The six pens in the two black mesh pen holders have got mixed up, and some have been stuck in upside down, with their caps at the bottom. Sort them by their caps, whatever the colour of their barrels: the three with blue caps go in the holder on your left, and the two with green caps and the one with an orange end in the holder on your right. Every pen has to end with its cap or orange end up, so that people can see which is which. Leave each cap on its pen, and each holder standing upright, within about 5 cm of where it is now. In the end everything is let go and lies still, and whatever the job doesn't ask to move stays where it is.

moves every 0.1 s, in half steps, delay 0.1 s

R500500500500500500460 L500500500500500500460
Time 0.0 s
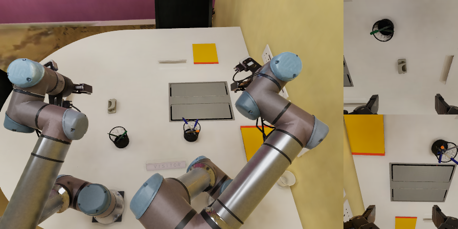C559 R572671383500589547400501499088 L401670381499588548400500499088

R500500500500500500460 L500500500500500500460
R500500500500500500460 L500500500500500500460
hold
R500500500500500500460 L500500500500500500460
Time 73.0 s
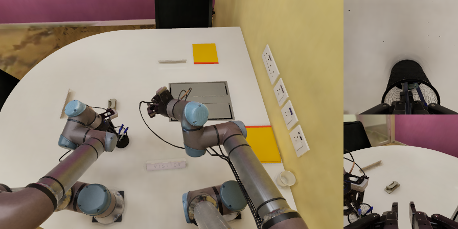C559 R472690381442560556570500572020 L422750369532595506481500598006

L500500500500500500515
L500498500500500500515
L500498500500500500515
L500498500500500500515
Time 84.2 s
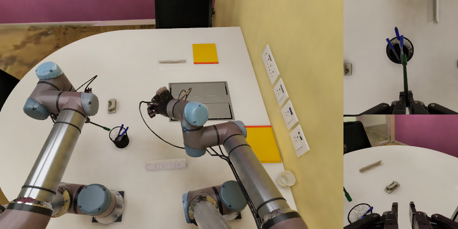C559 R472690381443560556570500572020 L403707371512599489497489401007

L681458574469580435494
L693456581469580429494
L698454585473576423494
L698456589476570421494
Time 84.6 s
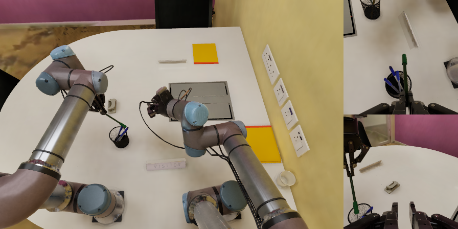C559 R472690381443560556570500572020 L423703379530591471465482408007

L692458589479562423494
L678462586483552427494
L657468577487542435494
L629476566490532446494
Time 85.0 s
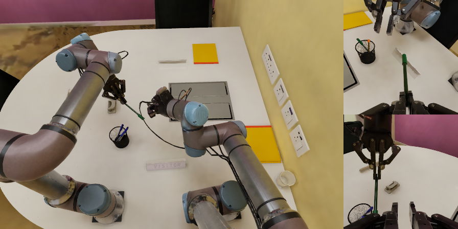C559 R472690381443560556570500572020 L445698389547576454439490422007

L596484550494522460494
L561490533497514474494
L535494520499508484494
L518498511500504492494
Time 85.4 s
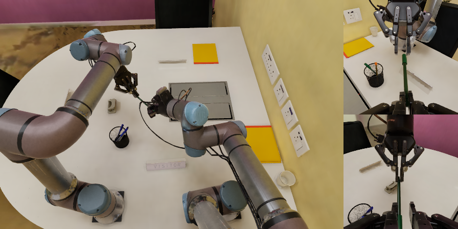C559 R472690381443560556570500572020 L456696395553567448431499428007

L508498506
L504500504
hold
hold
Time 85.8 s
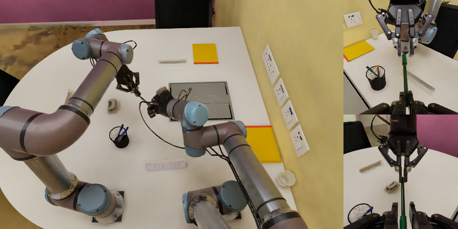C559 R472690381443560556570500572020 L457696395554566448430500428007

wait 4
R491512512
R472534533498500498500
R462546542
R464542536
R475530527
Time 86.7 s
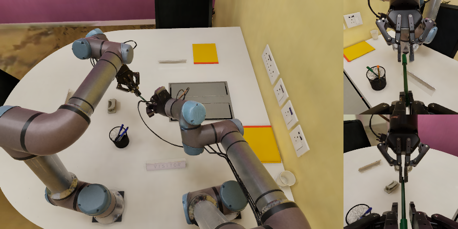C559 R469694384443561555569500572020 L457696396554566448430500428007

R485516515
R492508508
R496502504
hold
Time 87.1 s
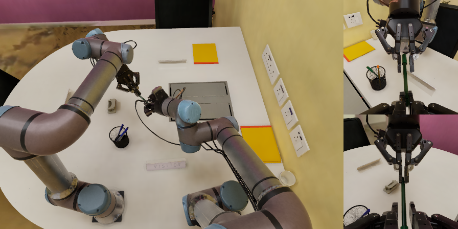C559 R468696386443561555570500572020 L457696396554566448430500428007

hold
hold
R500500500500500500479
R500500500500500500479
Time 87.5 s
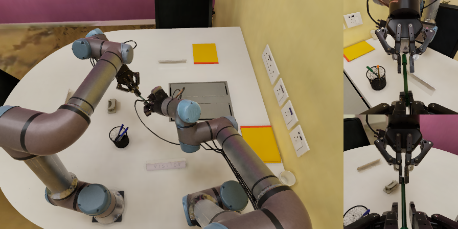C559 R467696386443561555570500572020 L457696396554566448430500428007

R500500500500500500479
hold
R500500500500500500485
R500500498500500500493
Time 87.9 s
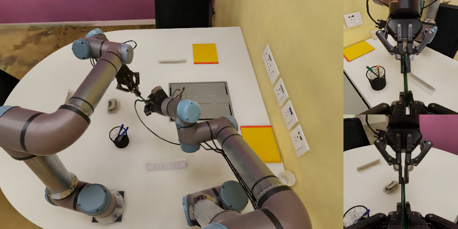C559 R467696386443561555570500572007 L457696396554566448430500428007

R500500498500500500493
R500500498500500500493
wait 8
L500500500500500500515
L500500500500500500515
L500500500500500500515
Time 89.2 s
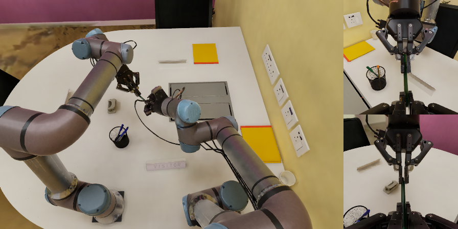C559 R467696386443561555570500572007 L457696396554566448430500428007

L500500500500500500515
hold
hold
hold
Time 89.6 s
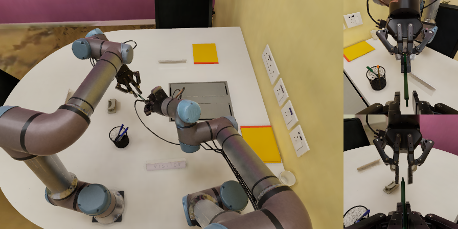C559 R467696386443561555570500572007 L457696396554566448431500428021

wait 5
L487476511
L477450523
L464426534
L458414544
L464430534
L475452525
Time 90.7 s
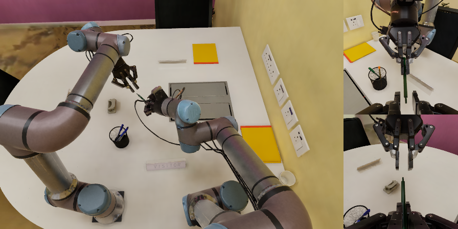C559 R467696386443561555570500572007 L453687400554566448431500428021

L485472515
L494486508
L496494504
hold
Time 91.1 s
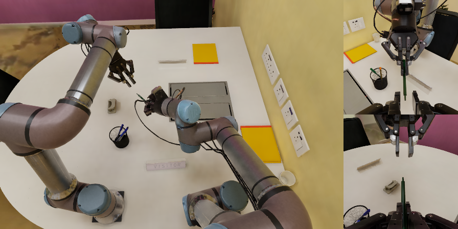C559 R467696386443561555570500572007 L451683401554566448431500428021

hold
hold
hold
hold
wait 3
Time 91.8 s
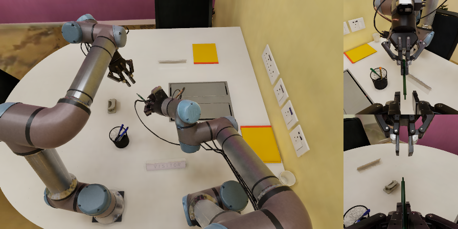C559 R467696386443561555570500572007 L451683401554566448430500428021

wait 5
R504502502
R510510508494504498493
R519522515486508495493
R533538522474514493493
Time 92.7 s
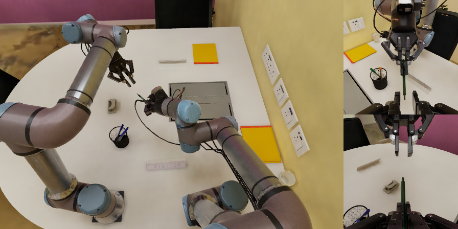C559 R468697386444562555570500571007 L451683401554566448430500428021

R547554526464520488493
R563566527455526484493
R577576526447530480493
R591584518441534477493
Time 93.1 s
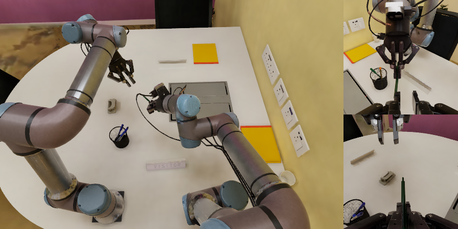C559 R474703389452573549576507565007 L451683401554566448430500428021

R604586507435538473493
R614586493429540471493
R621580477425540469493
R626570460423540466493
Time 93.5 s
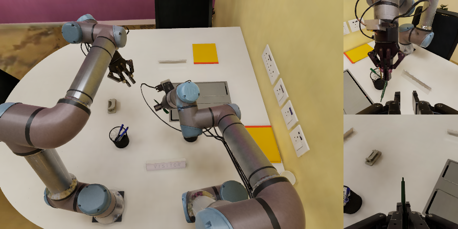C559 R486714390467589533586514549007 L451683401554566448430500428021

R629558444423540466493
R627544430426538465493
R624528420428536465493
R618514413429532467493
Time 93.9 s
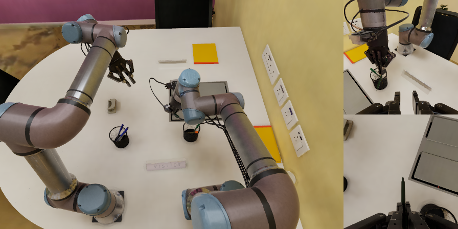C559 R501721384484598507595513529007 L451683401554566448430500428021

R610500411433528467493
R600490410437524471493
R588482416445520473493
R575478425453516478493
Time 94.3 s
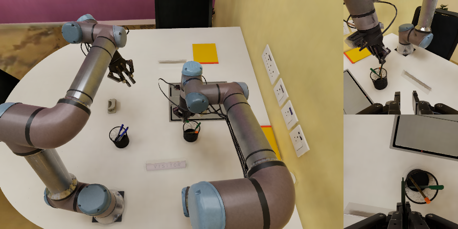C559 R514721373497598481599506516007 L451683401554566448430500428021

R559478439463514480493
R542482456473510487493
R527486471482506491493
R517492483490504496493
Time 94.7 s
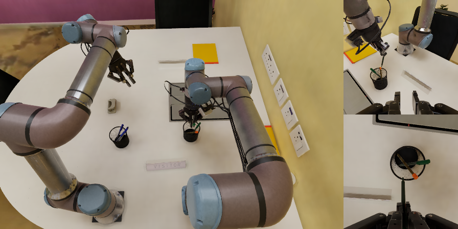C559 R521718366502594467600501510007 L451683401554566448430500428021

R508496492494502498493
R504498496
hold
hold
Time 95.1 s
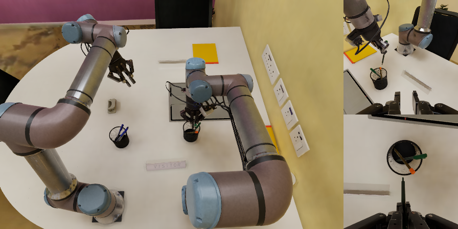C559 R522718365503594465600500509007 L451683401554566448430500428021

hold
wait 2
R499518512
R498566542
R495626576
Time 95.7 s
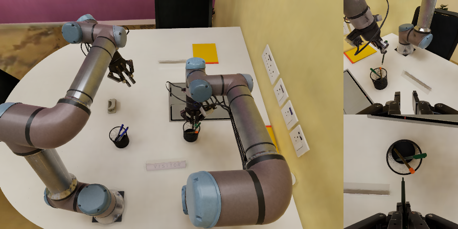C559 R522719366503593464600500509007 L451683401554566448430500428021

R492684596
R492710598
R490690580498500500493
R494638552
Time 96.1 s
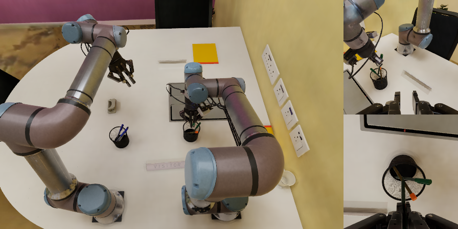C559 R521740378503593464600500509007 L451683401554566448430500428021

R495586528
R495548514
R498524504
R498512502
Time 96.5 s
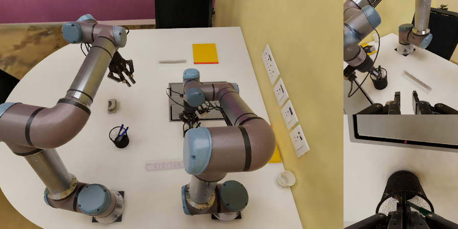C559 R521750381503593464600500509007 L451683401554566448430500428021

R498506500
hold
hold
R500496498
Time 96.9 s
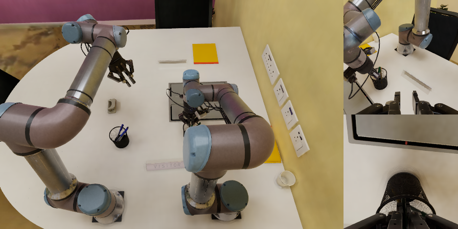C559 R521751381503593464600500509007 L451683401554566448430500428021

R500496498
R500496498
R500496498
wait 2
R500500500500500500514
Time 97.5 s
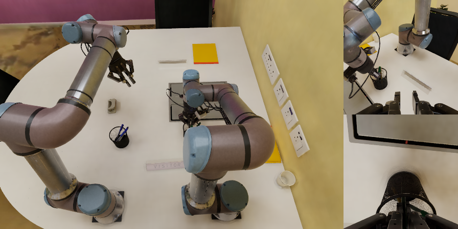C559 R521751381503593464600500509007 L451683401554566448430500428021

R500500502500500500514
R500500502500500500514
R500500502500500500514
R500500502500500500513
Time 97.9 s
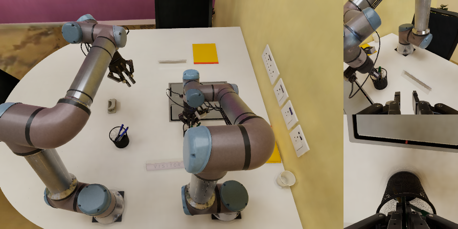C559 R521751381503593464600500509021 L451683401554566448430500428021

hold
hold
hold
hold
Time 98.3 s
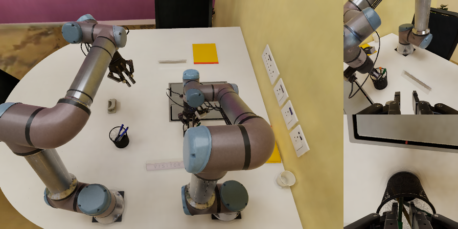C559 R521751381503593464600500509020 L451683401554566448430500428021

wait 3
R500452498
R500406498
R500360500
R500330500
R500360498
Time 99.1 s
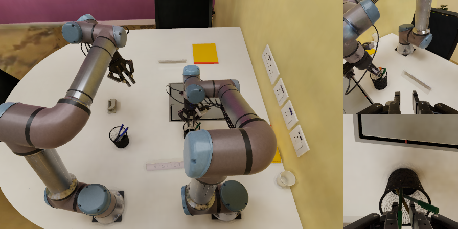C559 R521739381503593463600500509020 L451683401554566448430500428021

R500400498
R500442498
R500470498
R500486498
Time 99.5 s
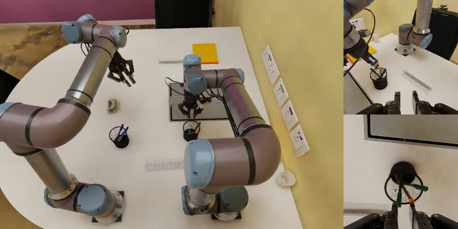C559 R521728381503593463600500509020 L451683401554566448430500428021

R500492500
R500496500
hold
hold
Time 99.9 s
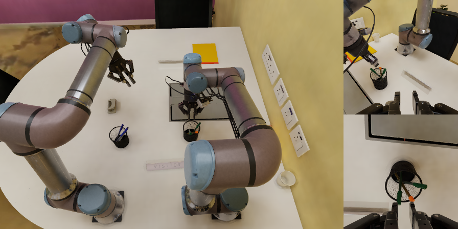C559 R521727381503593464600500509020 L451683401554566448430500428021

hold
hold
hold
hold
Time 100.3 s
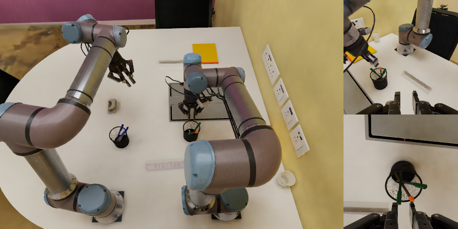C559 R521727381503593464600500509020 L451683401554566448430500428021

hold
hold
hold
hold
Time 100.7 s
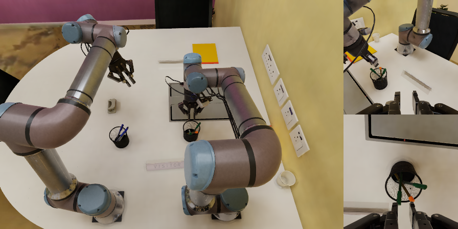C559 R521727381503593464600500509020 L451683401554566448430500428021

hold
hold
hold
hold
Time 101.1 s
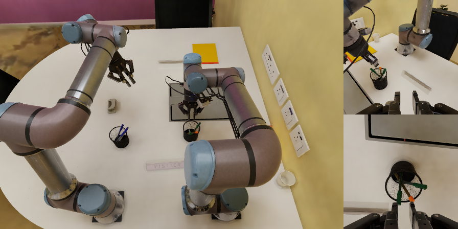C559 R521727381503593464600500509020 L451683401554566448430500428021

done
